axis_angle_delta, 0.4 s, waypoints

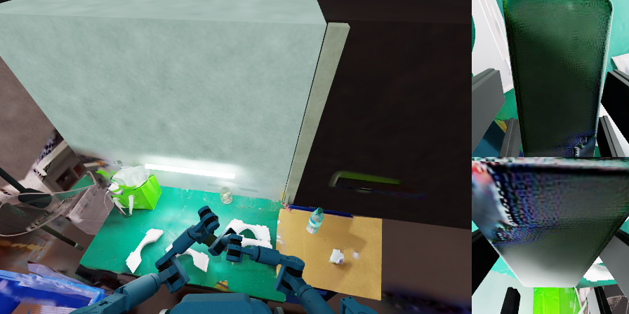R 445 70 147, 29 38 -88, -78 62 1, 71. L 473 112 170, 5 6 -100, 76 -65 0, 63. Camera -45 -48 1334, 69 0 -72, -2 -100 -1

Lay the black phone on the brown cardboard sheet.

right position: -0.2 -3.4 0.1; rotation: 0.23 -0.08 -0.97 1.1; gripper: 5.8
left position: -0.3 3.3 2.0; rotation: 0.04 -0.11 -0.99 20.5; gripper: 5.4
